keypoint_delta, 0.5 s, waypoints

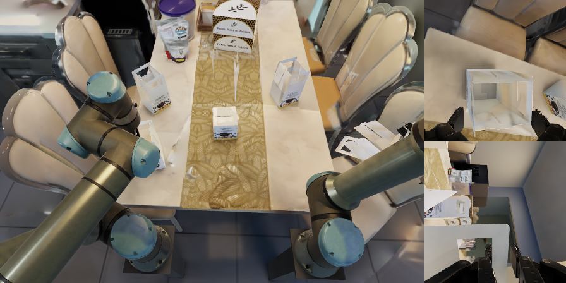R 618 673 466, -51 -14 85, 8 -99 -12, 27. L -267 701 479, -7 96 26, -23 -27 93, 87. Camera 942, -1 85 53, 100 2 0

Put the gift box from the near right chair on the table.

R475499508482495487482504489 L500500500499498504501501496
